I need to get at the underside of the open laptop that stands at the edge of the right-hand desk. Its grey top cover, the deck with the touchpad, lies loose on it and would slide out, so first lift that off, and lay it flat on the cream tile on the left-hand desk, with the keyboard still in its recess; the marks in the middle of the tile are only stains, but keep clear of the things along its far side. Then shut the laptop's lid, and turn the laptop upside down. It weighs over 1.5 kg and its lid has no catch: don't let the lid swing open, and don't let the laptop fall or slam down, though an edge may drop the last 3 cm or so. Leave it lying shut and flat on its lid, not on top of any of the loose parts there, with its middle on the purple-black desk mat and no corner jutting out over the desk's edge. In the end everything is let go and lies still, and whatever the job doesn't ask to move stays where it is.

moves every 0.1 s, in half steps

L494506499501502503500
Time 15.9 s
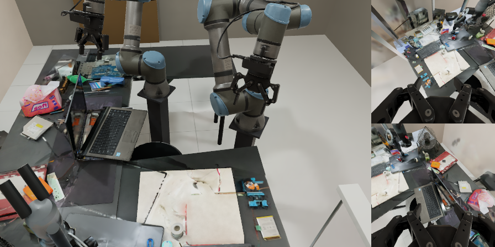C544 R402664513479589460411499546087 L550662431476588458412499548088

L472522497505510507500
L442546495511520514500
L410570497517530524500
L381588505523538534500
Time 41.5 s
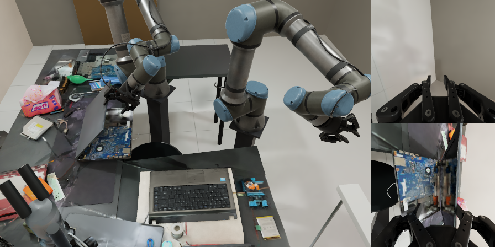C544 R415727506434575494426434493087 L651695433582557500557418499038

R516524504499500515500
R518526505499500515500
R517524502499500515500
R517524502499500511500
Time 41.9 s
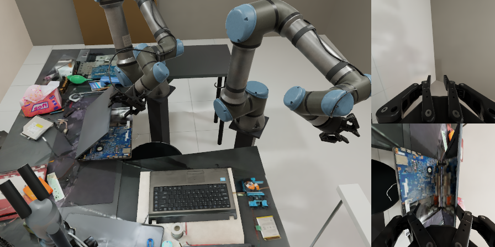C544 R418732507427568493432427494087 L651695433582557500557418499038

R517526502498500508500
R518526505500500504500
R517526502500500504500
R517526502
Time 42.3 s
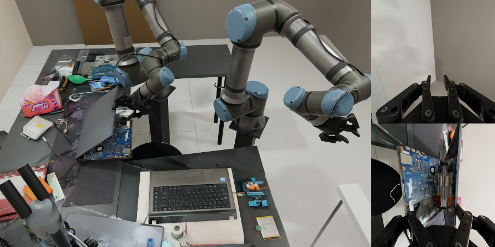C544 R421736507425566493435425494087 L651695433582557500557418499038

R517528502500500504500
R518528505
R514526503500500504500
R514526503
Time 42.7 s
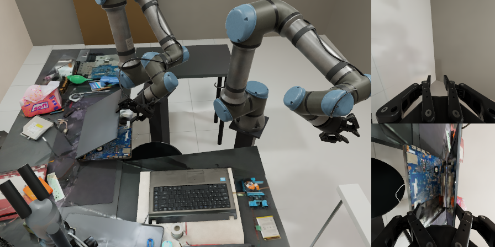C544 R424741507423564493436423494087 L651695433582557500557418499038

R513528502500500504500
R514530503
R513528502500500504500
R513528502
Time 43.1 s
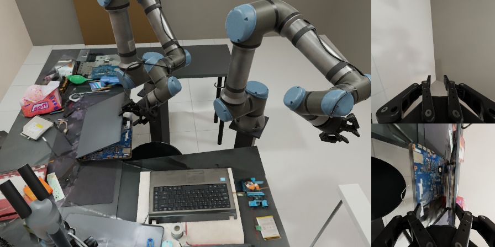C544 R427746507422562493438422494087 L651695433582557500557418499038

R510530503500500504500
R510532503
R510528503500500504500
R508526502
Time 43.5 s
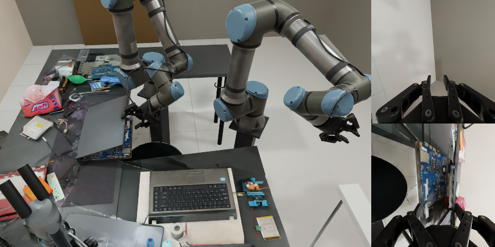C544 R429751507421560492440420494087 L651695433582557500557418499038

R507526504500500504500
R505520503
R504518502500500504500
R502516501500500504500
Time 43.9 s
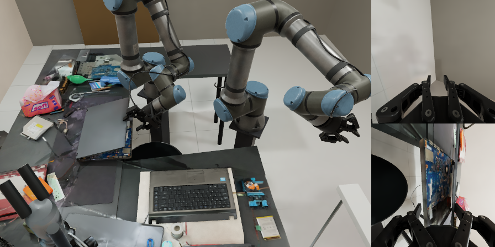C544 R429755508419559492442419495087 L651695433582557500557418499038

R502520501499500506500
R502512501
R500512500499500506500
R497510501500500509500
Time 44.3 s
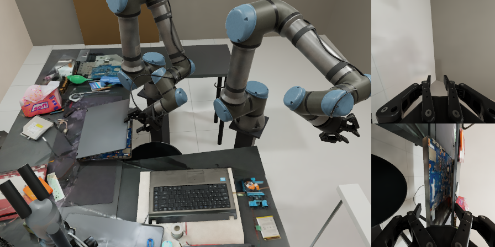C544 R430757508417556492445417495087 L651695433582557500557418499038

R497514501499500511500
R500512500499500511500
R500510500500500509500
R498508499499500511500
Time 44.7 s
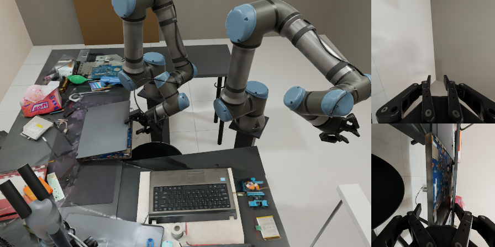C544 R429759508414550492450413495087 L651695433582557500557418499038

R498506499498500513500
R498506499499500515500
R498506499500500513500
R498506499499500511500
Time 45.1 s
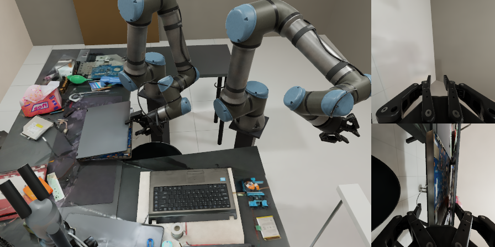C544 R429760508410543492458410496087 L651695433582557500557418499038

R498504499499500511500
R501504498498500508500
R498502499498500517492
R496502498497500523492
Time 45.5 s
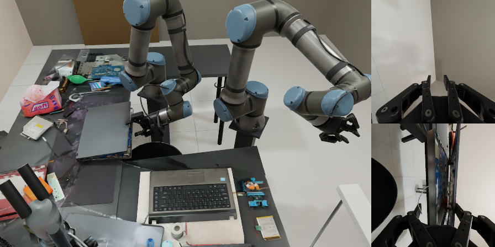C544 R429761508407535491465406497083 L651695433582557500557418499038

R496500498497500528492
R496498498498500530493
R496496500497500537494
R494492499497500541486
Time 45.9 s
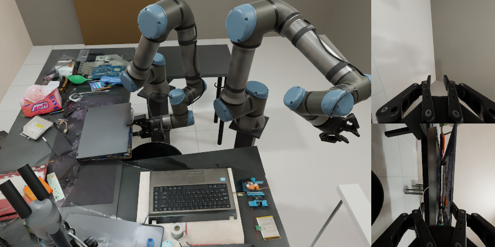C544 R428761508401514491486401499073 L651695433582557500557418499038

R494492499495500540493
R498494499498500526493
R500498500499500511500
hold
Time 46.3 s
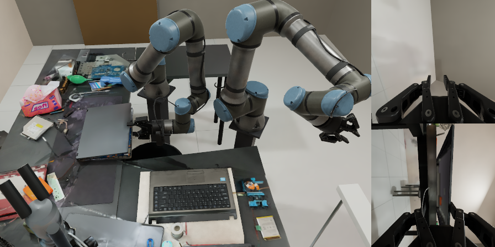C544 R427760507400500491500400500065 L651695433582557500557418499038

hold
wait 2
R497500501500500500490
R495500502500500500490
R496500500500500500460
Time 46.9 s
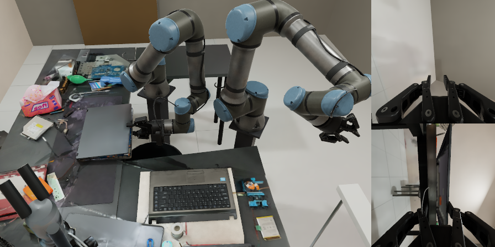C544 R427760508400500491500400500055 L651695433582557500557418499038

R497500501500500500460
R500500500500500500460
R500500500500500500463
R500500500500500500464
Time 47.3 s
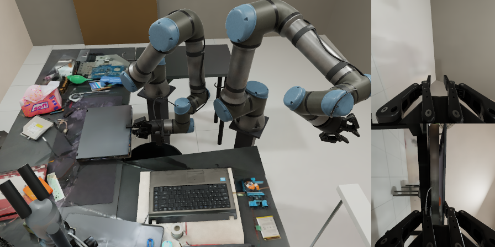C544 R427760508400500491500400500035 L651695433582557500557418499038

R500500500500500500464
R500500500500500500464
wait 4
R498488499501500494490
R496478500502500487490
R494470499503500481490
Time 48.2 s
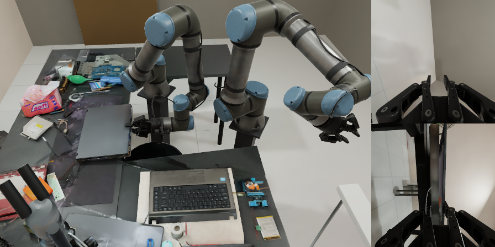C544 R426757508401505491495400499035 L651695433582557500557418499038

R496472500502500483490
R494472499502500483490
R494472499501500485490
R491470500502500483490
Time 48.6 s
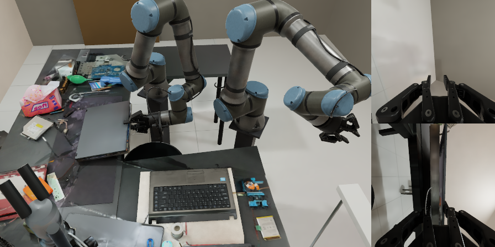C544 R425752508402516491484401498035 L651695433582557500557418499038

R492472498501500485490
R491472500501500485490
R489474499501500485490
R489472499502500483490
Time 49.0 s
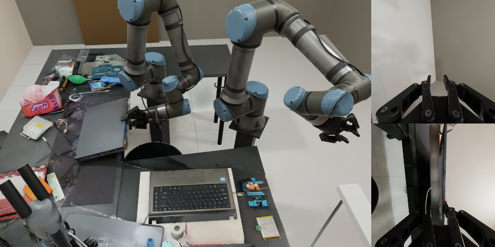C544 R424747507404526491474403497035 L651695433582557500557418499038

R489474499501500485490
R489474499501500485490
R487474498501500485490
R486472497502500483490
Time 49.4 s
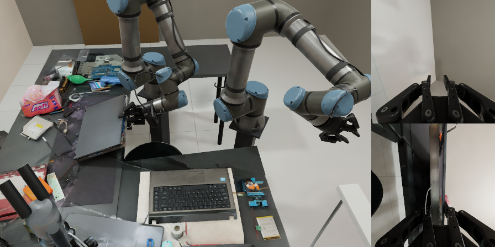C544 R422742507407535492465406497035 L651695433582557500557418499038

R487474498501500485490
R486474497500498487490
R486474497501498485490
R484474496501500485490
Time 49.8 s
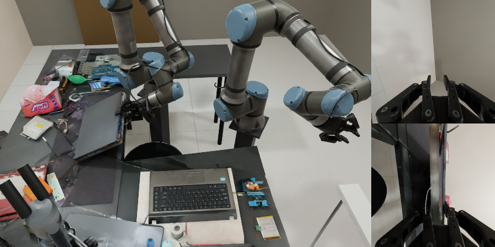C544 R420738507410543491457410496035 L651695433582557500557418499038

R486476497501500485490
R486476497501500485490
R483474498501500485490
R481474497502500483490
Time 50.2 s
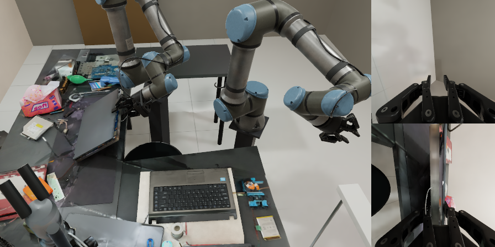C544 R416733507415553492447415495035 L651695433582557500557418499038

R483478498501500485490
R490486497500500491490
R496494498
hold
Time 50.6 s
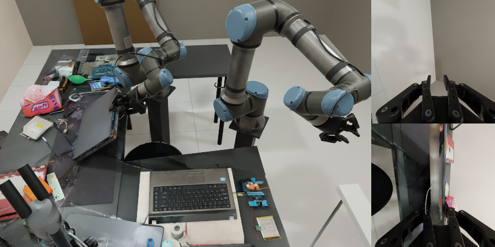C544 R414731507418557492443418494035 L651695433582557500557418499038

hold
hold
R493490496501500494490
R486482497502500487490
R479476496502500483490
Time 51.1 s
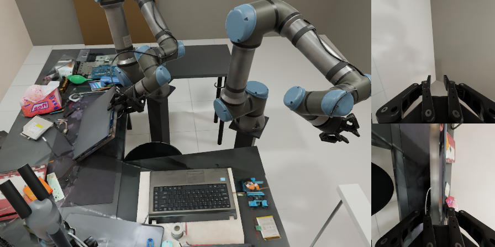C544 R413729506421561493439421494035 L651695433582557500557418499038

R480478499502500483490
R479478498502500483490
R479480498500500482490
R477480497500500482490
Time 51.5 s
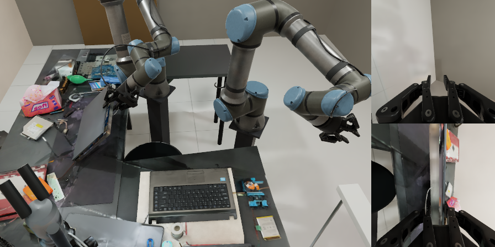C544 R409725506428569493431428493035 L651695433582557500557418499038

R477480497500500482490
R477480497502500483490
R477482497502500483490
R475482496501500485490
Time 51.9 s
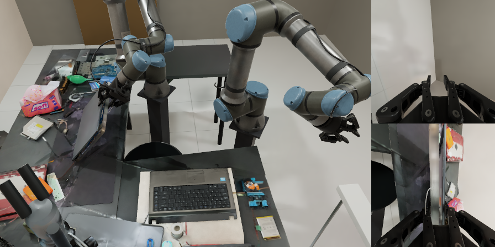C544 R404721506436577494424436493035 L651695433582557500557418499038

R475482496501500485490
R475482496501500485490
R475484496502500483490
R473484495502500483490
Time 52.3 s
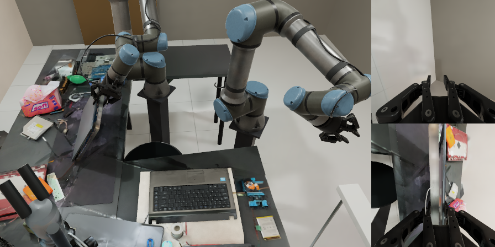C544 R399718505444583495418444492035 L651695433582557500557418499038

R473484495502500483490
R475484496502500483490
R475482496501500485490
R475482496499500484490
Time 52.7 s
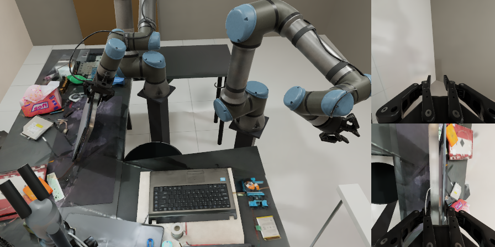C544 R395715505453588496412453492035 L651695433582557500557418499038

R474482494499500484490
R474480494499500484490
R474478494501500485490
R474478494501500485490
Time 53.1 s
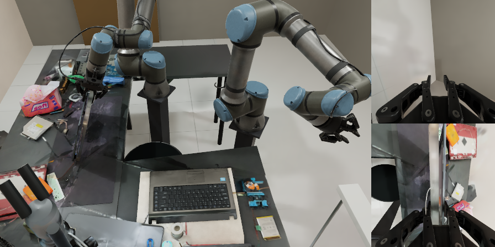C544 R390712505462592497408462492035 L651695433582557500557418499038

R475480496501500485490
R488476496501500476490
R501470498502500465490
R506476496501500471490
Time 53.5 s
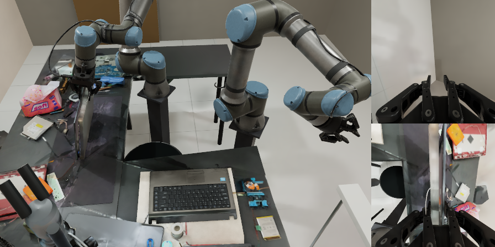C544 R388708504478598498403478491035 L651695433582557500557418499038

R514488498501500480490
R525496499501500485490
R534496499501500480490
R531496500501500480490
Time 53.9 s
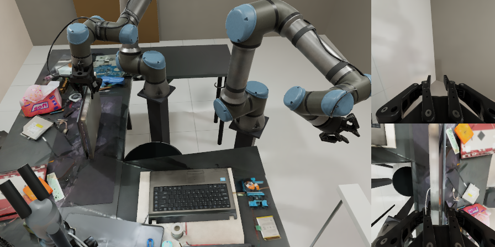C544 R393707505489599500401489491035 L651695433582557500557418499038

R531498500500500482490
R533498501500502482490
R536500500500502482490
R534498499499502484490
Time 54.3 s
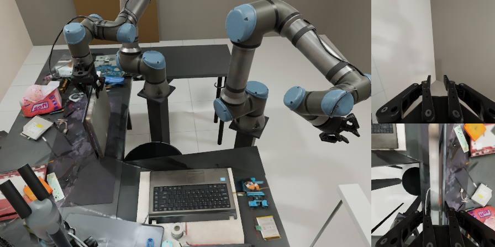C544 R399707505501600501400501492035 L651695433582557500557418499038

R534502499500500482490
R533502501501500480490
R535504502502500479490
R531504500501500480490
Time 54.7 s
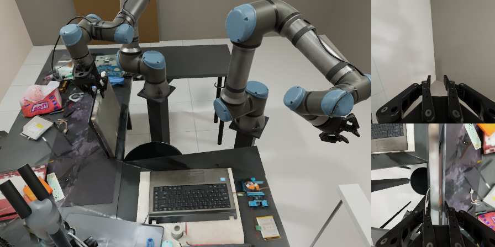C544 R405708506513599502401513493035 L651695433582557500557418499038

R522514500501500476490
R512524499501500471490
R507526499501502471490
R495520497500500478490
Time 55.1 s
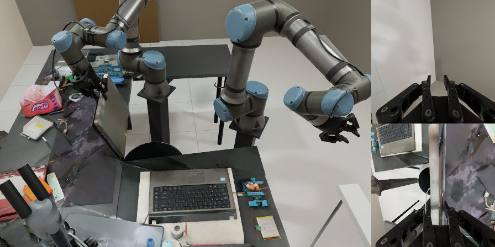C544 R407712506529596503404529494035 L651695433582557500557418499038

R481512497500500482490
R471510495500500482490
R473510495500500482490
R473510495500500482490
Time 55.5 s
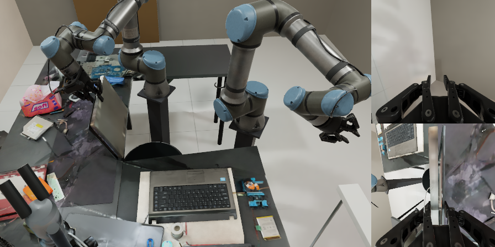C544 R402715506539592503408539494035 L651695433582557500557418499038

R473510495499500484490
R473510495499500484490
R473510495499500484490
R473510495501500485490
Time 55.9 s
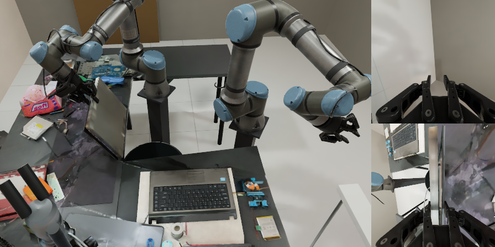C544 R397717506548588504413548494035 L651695433582557500557418499038

R473510495502500483490
R473512495501500485490
R473512495500500482490
R475512496499502484490
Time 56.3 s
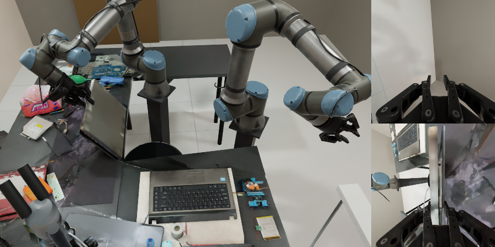C544 R392719505556582505418557494035 L651695433582557500557418499038

R473514495500502482490
R475516496501500485490
R474514494501500485490
R475516496501500485490
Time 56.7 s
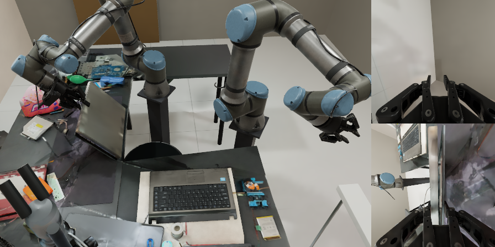C544 R387722505564577505424564495035 L651695433582557500557418499038

R475516496500502482490
R477518497500500482490
R477518497499500484490
R478518495501500485490
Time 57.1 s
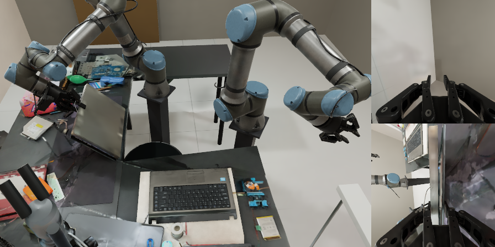C544 R382725504572570505431572495035 L651695433582557500557418499038

R478520495501500485490
R478522495502500483490
R479522498500500482490
R479524498500502482490
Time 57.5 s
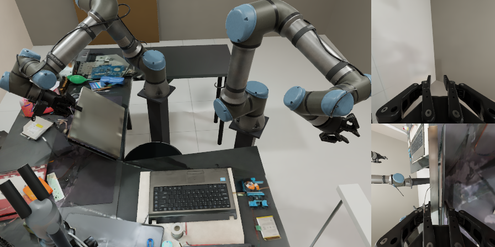C544 R378729504578562506438579496035 L651695433582557500557418499038

R481524497500502482490
R481524497502500483490
R483524498502500483490
R483526498502500483490
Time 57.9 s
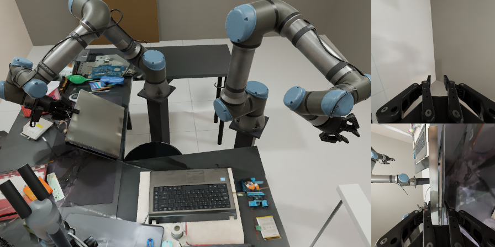C544 R375733504585553506447585497035 L651695433582557500557418499038

R483528498500500482490
R483528498500500482490
R485528499500500482490
R486528497502500483490
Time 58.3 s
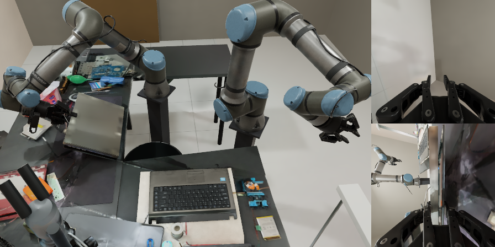C544 R371738504590543507457590497035 L651695433582557500557418499038

R486528497502500483490
R487530498502502483490
R487528498500502482490
R487530498500500482490
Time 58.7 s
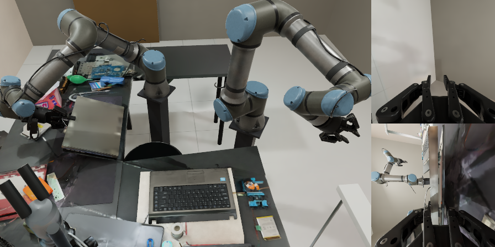C544 R369743503594534507467594498035 L651695433582557500557418499038

R488530496500500482490
R490530497502500483490
R490530497502502483490
R494520499501500489520
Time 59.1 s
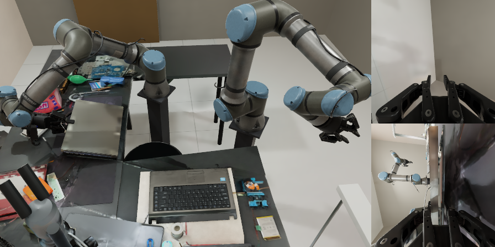C544 R367748503597524507476597499035 L651695433582557500557418499038

R498508499500500496520
R502500501500500500520
R501500498500500500513
hold
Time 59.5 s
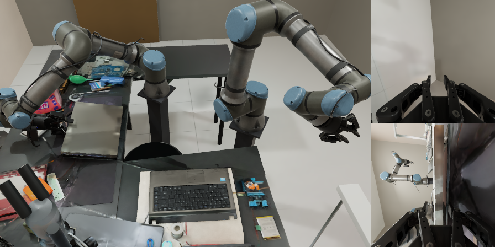C544 R367749503597523507477597499055 L651695433582557500557418499038

hold
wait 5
R504508502499500515500
R506518501497500528500
R508524502498500539500
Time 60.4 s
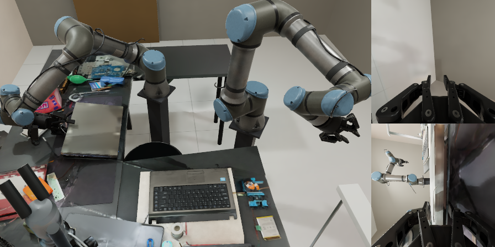C544 R367751503594533507467594498055 L651695433582557500557418499038

R506524501498500539500
R504522502497500541500
R504524502497500541500
R496514500498500526500
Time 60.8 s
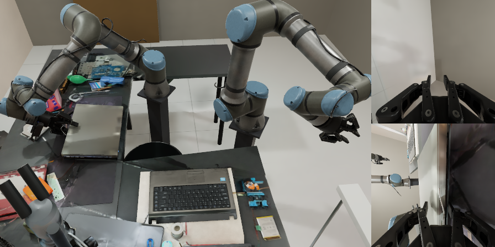C544 R368755503583556506445583496055 L651695433582557500557418499038

R488506501499500511500
R480500499
R479502501
R479502501
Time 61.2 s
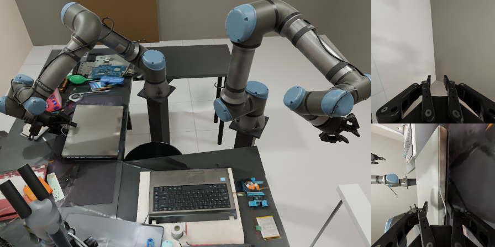C544 R366756503582557506443582496055 L651695433582557500557418499038

R479502501
R479502501
R479504501
R479498501
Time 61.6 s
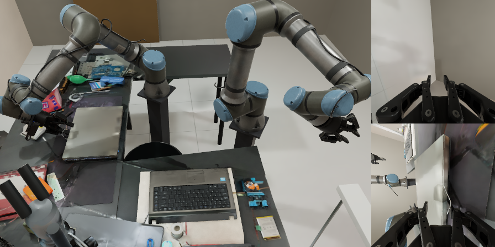C544 R362755502582557506443582496055 L651695433582557500557418499038

R479492501
R484482501
R487478503
R492472503
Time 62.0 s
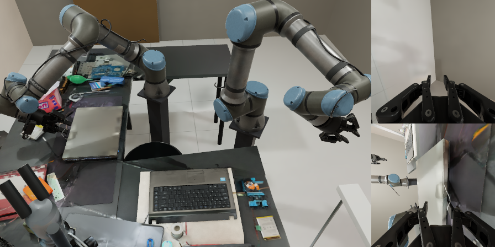C544 R360752502582557506443582496055 L651695433582557500557418499038

R495468502
R496480503
R496492503
R497500501
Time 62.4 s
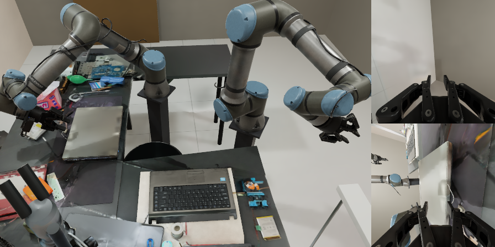C544 R360749502582557506443582496055 L651695433582557500557418499038

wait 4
R486458497500500509500
R465364494498500526500
R454276495497500541500
R466288501498500539500
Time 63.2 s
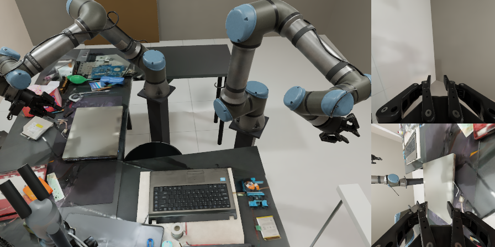C544 R354723502571570505430571495055 L651695433582557500557418499038

R486386502499500520500
R497470501
hold
hold
